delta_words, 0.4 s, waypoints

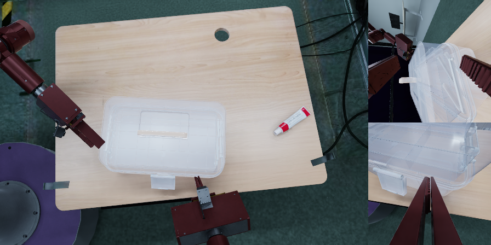R 36 827 55, -18 66 73, 97 0 24, 0. L -221 766 151, 65 45 -61, -44 88 18, 92. Camera 946, 0 97 25, 100 0 0

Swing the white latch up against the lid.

R right 1 down 12 near 13 tipaway 1 L right 1 down 10 near 2 tipaway 3
